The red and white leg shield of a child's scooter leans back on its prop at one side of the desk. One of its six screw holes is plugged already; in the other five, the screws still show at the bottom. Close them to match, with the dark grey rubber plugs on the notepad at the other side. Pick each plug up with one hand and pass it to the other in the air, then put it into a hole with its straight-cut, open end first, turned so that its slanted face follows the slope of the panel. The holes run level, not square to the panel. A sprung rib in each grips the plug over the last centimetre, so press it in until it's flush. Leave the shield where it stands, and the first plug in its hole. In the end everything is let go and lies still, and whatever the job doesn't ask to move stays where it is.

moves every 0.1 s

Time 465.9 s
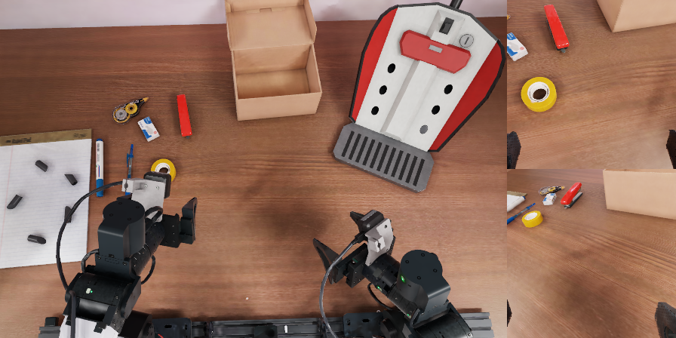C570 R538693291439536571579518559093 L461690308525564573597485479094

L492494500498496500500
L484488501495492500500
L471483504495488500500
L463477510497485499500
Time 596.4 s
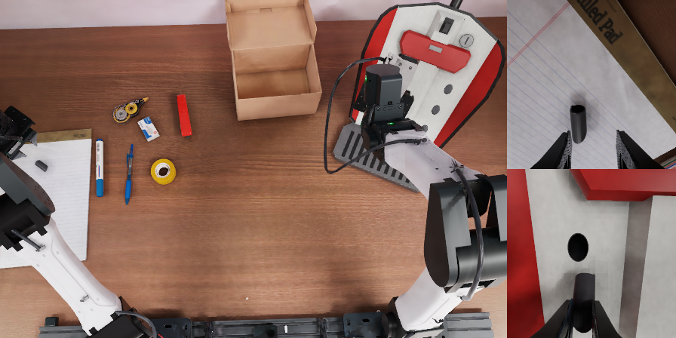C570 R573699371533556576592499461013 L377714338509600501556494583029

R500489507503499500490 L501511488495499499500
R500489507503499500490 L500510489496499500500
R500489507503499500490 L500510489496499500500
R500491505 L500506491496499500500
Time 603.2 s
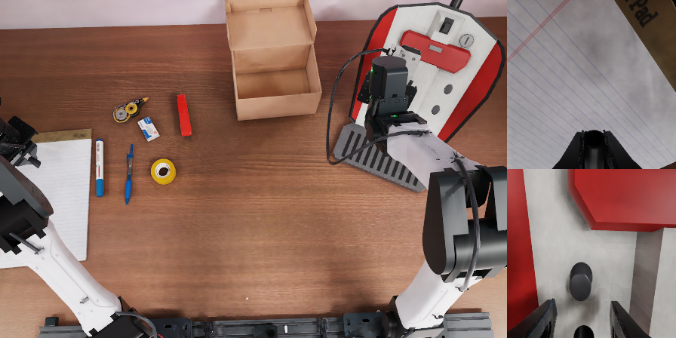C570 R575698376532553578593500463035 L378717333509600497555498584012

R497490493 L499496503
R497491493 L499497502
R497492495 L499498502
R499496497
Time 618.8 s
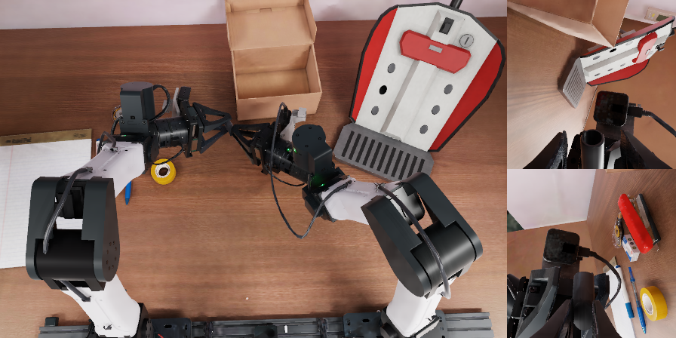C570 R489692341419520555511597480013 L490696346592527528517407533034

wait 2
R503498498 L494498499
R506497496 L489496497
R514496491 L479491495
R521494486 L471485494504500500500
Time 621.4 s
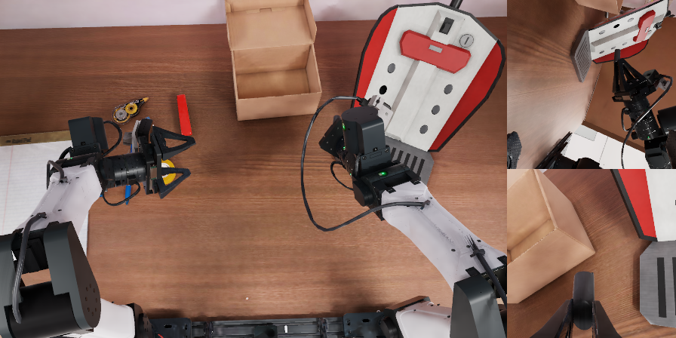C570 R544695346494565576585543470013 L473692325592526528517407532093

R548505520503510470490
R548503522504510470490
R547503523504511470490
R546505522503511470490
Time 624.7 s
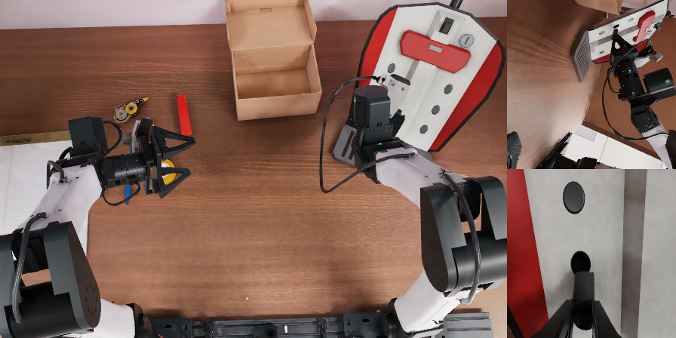C570 R570705365534554577591503458013 L473692325592526528517407532093

R500502505
R500502505501498501490
R499502505
R500505504
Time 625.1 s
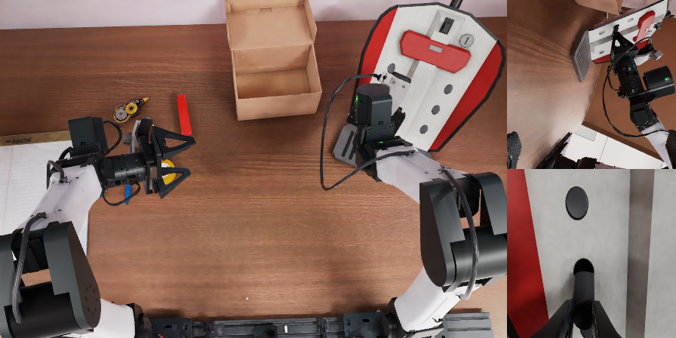C570 R571706367533553578591504459013 L473692325592526528517407532093

R500506503
R500505502
R500505500
R500505500
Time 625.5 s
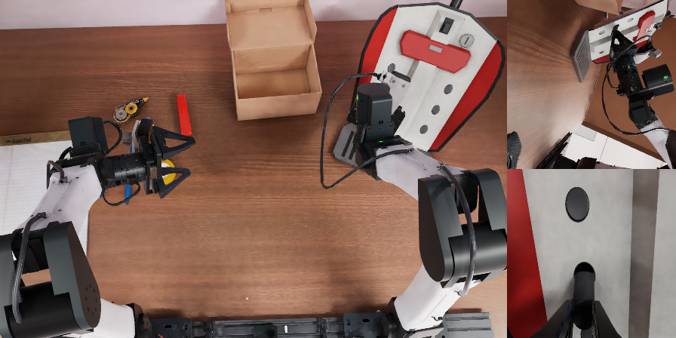C570 R571706368533553578591504459013 L473692325592526528517407532093

R500505501
R501505503
R501505504
R502504505
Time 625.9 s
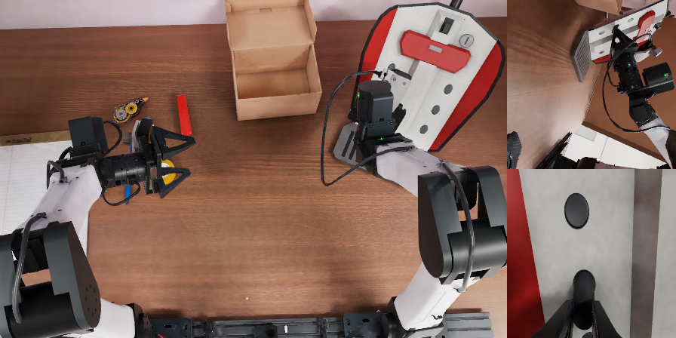C570 R572706370533552578591504459013 L473692325592526528517407532093

R502504506
R501504504
R501503504
R502502505
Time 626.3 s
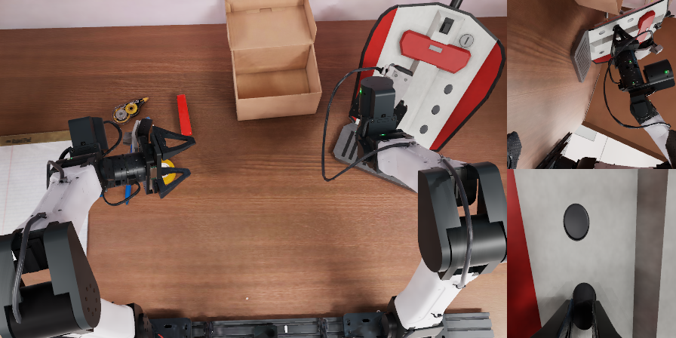C570 R573706372533552578591504459013 L473692325592526528517407532093

R501502504
R501503504
R501503503
R500503502
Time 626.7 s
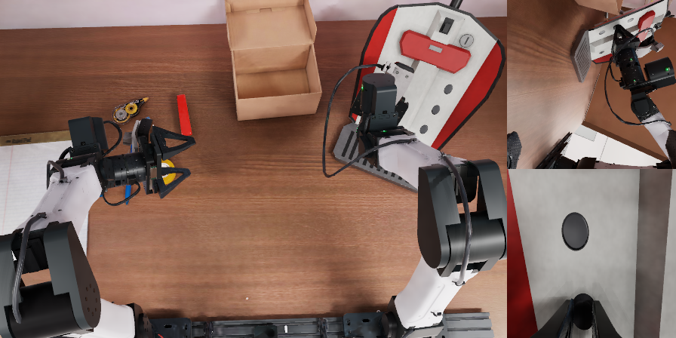C570 R573706373533553578591504459013 L473692325592526528517407532093

R500503500
R500503500
R500503500
R500502500
R500502500
R500502500
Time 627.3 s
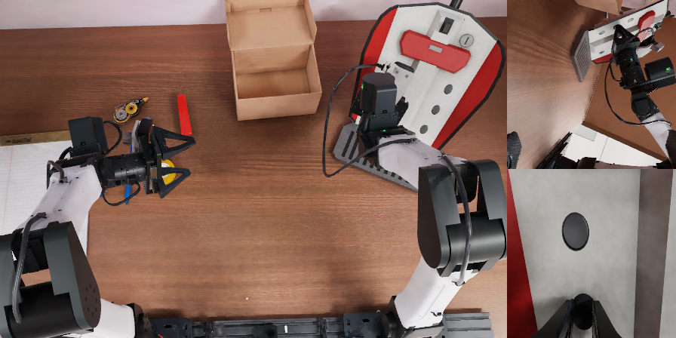C570 R573706373533553578591504459013 L473692325592526528517407532093

R500502500
R500502500
R500502500
R500502500
R500503500
R500502500
R500500500
R499497500
R499497500499499501524
R499497500499499501524
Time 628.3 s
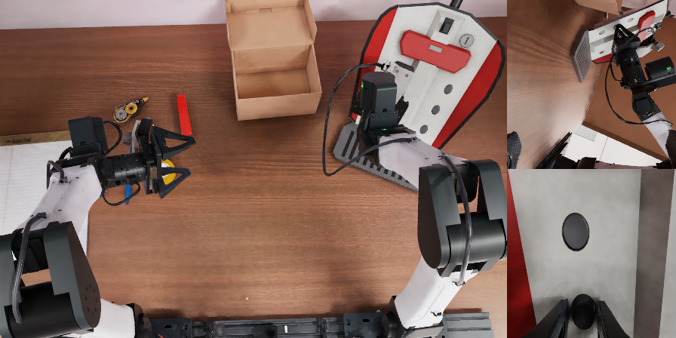C570 R573706373533554578591504459027 L473692325592526528517407532093

R499497500500499501516
R501498498
R500499498
R500499498
R499493497
R498487496
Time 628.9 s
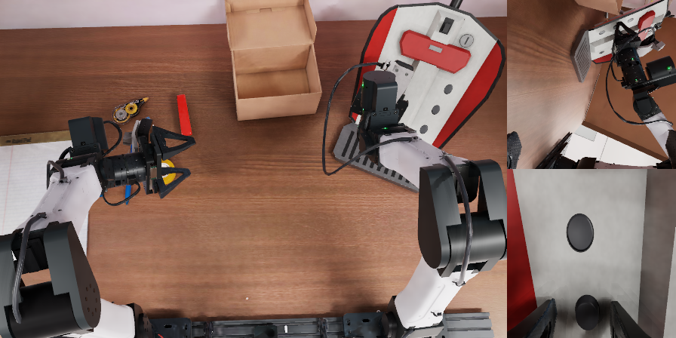C570 R573706373532555577592504460035 L473692325592526528517407532093

R496486492
R494483491
R494484490504501500500
R495491488
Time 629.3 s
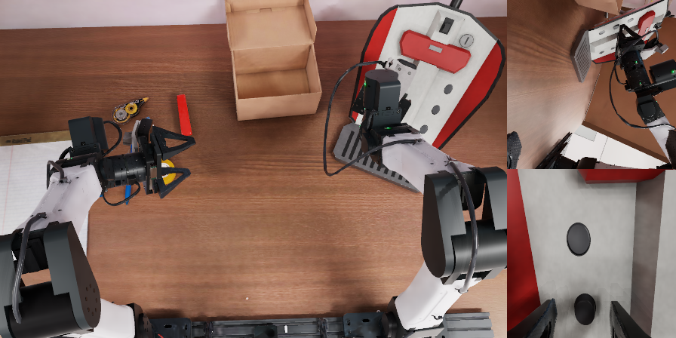C570 R573703372531554578592504460035 L473692325592526528517407532093

R495500487
R496502487
R497502487
R497500488
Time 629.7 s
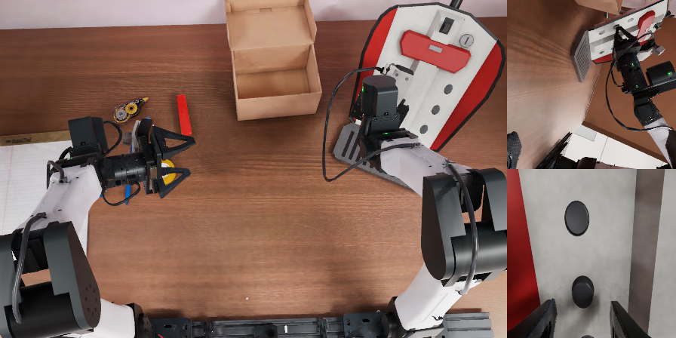C570 R572705370531556577592503461035 L473692325592526528517407532093

R496498489
R497496491
R498495493
R498494494502502500500
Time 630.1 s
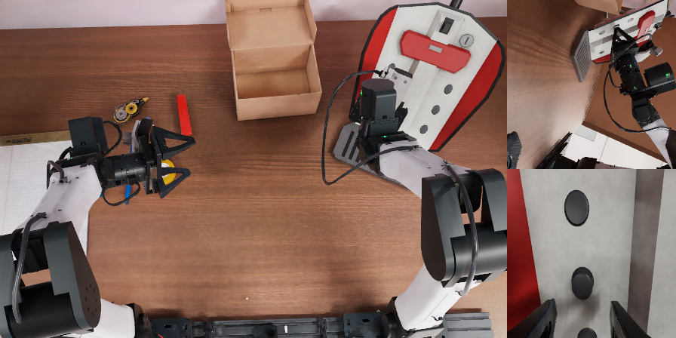C570 R572706369531556577592503461035 L473692325592526528517407532093

R498494494
R498494494502502500500
R499495495
R500498497
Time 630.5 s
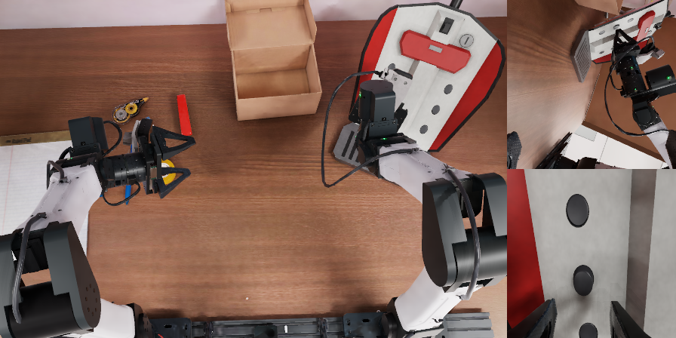C570 R571705367532554578591503460035 L473692325592526528517407532093

hold
hold
hold
hold
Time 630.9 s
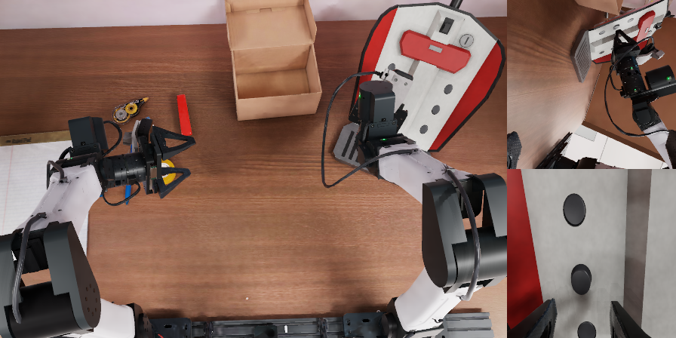C570 R571705367533554577591504459035 L473692325592526528517407532093

R500505501500500500471
R501510502500500500471
R503513503499500500488
R504518503
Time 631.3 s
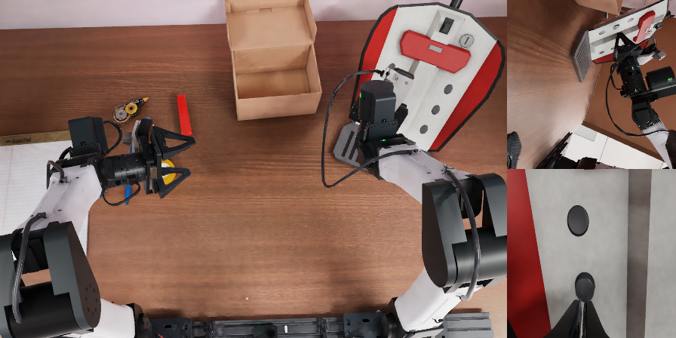C570 R571703368532551579591506459003 L473692325592526528517407532093

R505520504496500500500
R505520505496499500500
R505515507496499500500
R505512508497499500500
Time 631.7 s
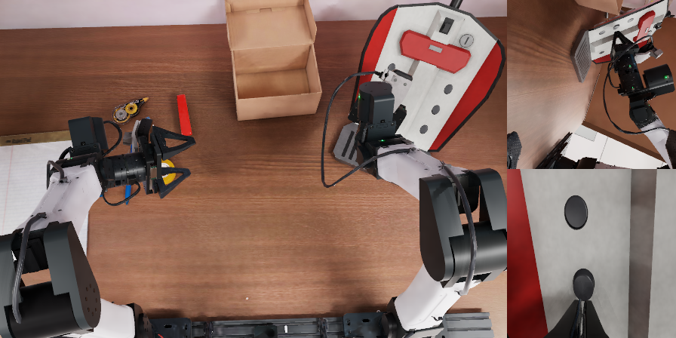C570 R572706369533552579591505459003 L473692325592526528517407532093

R505511510497499500500
R504509512
R504507512
R504507511
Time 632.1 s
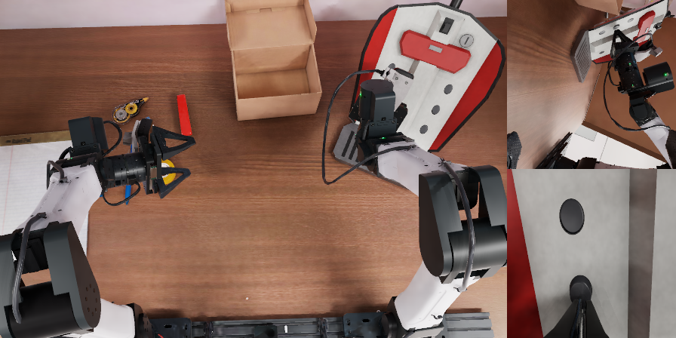C570 R573706370533552579591505458003 L473692325592526528517407532093

R503509509497498500500
R503510509497498500500
R502510508497498500500
R502509507497498500500
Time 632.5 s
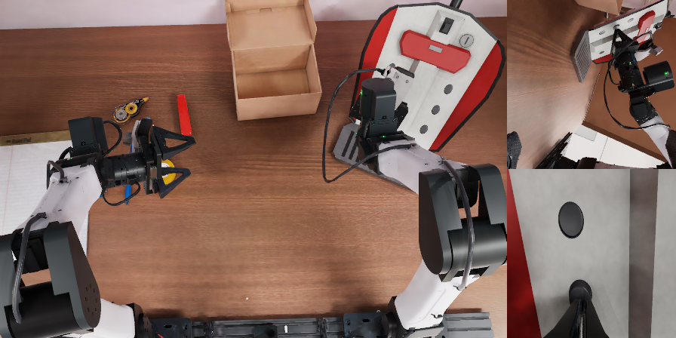C570 R573706371533552579591506458003 L473692325592526528517407532093

R502508507497498500500
R502508507497498500500
R501507505497498499500
R500506502
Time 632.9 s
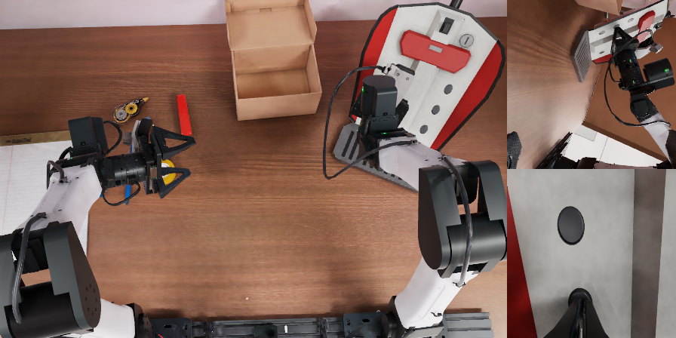C570 R573707372533553578591505458003 L473692325592526528517407532093

R500506501
R500506499
R500506499
R500506499
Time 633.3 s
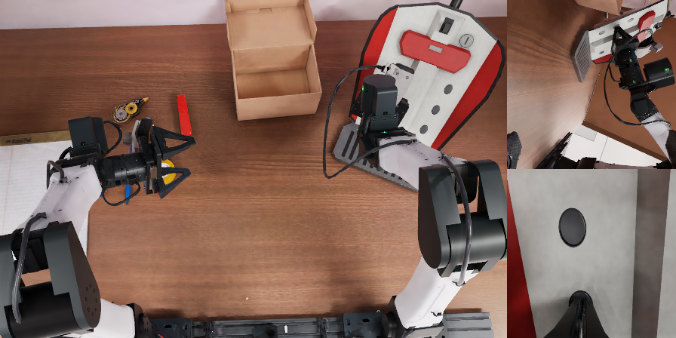C570 R574707373533553578591504459003 L473692325592526528517407532093

R500505499
R500505499
R500505499
R500505499
R500505499
R500505499
R500505499
R500505499
R500505499
R498502494
R496499490
R493495484499500501531
R491491477499500501531
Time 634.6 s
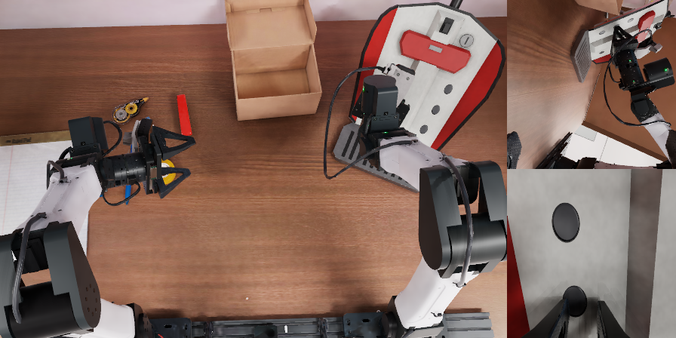C570 R574708370533555576591502459026 L473692325592526528517407532093

R498485469501500501540
R504473469505500501540
R509466473507501501540
R512472477505502500526
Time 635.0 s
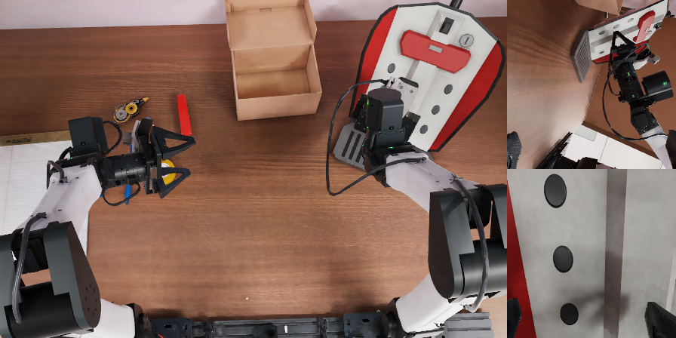C570 R574705362531556577592503461085 L473692325592526528517407532093

R513479480504502500512
R511483483504501500500
R510484485504501500500
R508484488504500500500
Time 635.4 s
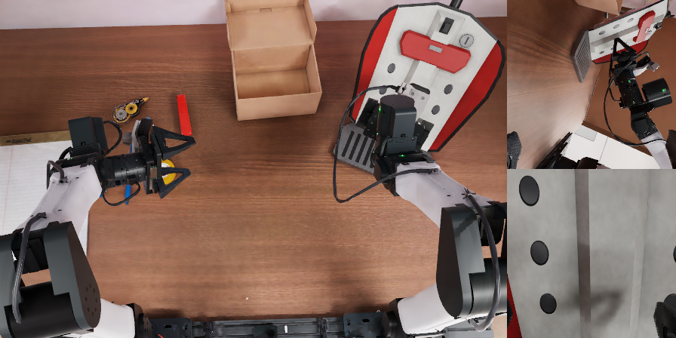C570 R578704358531557576591504460092 L473692325592526528517407532093

R507483490504500499500
R507484490504500499500
R507484489504501499500
R507485489504501499500
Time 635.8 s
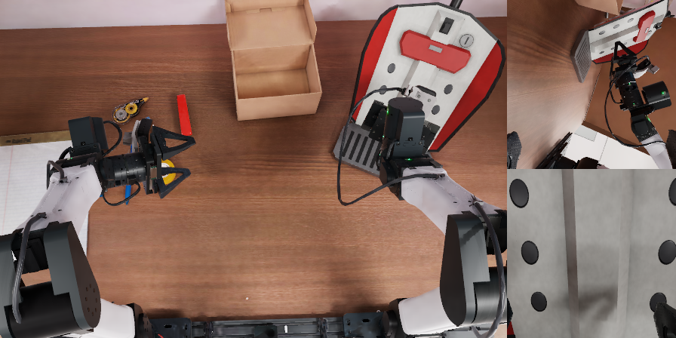C570 R580703356531557576592504460092 L473692325592526528517407532093

R505485491504501499500
R503487492503501499500
R502487494503501499500
R502487494504501499500
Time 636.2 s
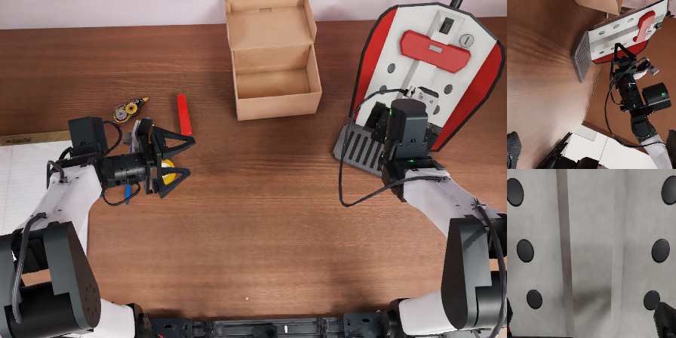C570 R581703355531557576592503460092 L473692325592526528517407532093

R502486495504501500500
R501486495504501500500
R501488497504501500500
R501494497
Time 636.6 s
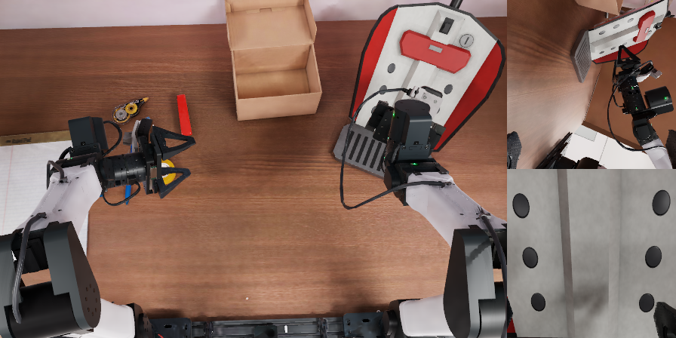C570 R581699354531555578592505460092 L473692325592526528517407532093

R501499498
hold
hold
hold
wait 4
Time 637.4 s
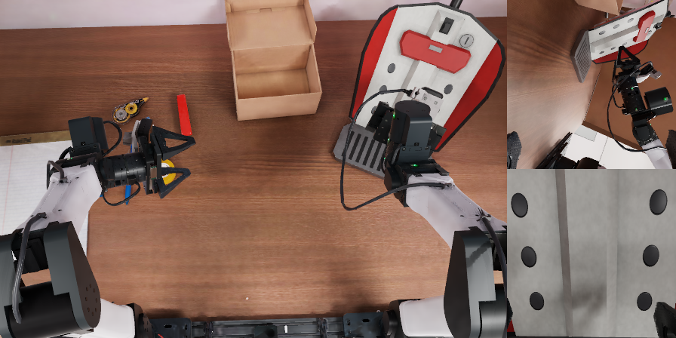C570 R581699354531554578592504460092 L473692325592526528517407532093

hold
hold
hold
hold
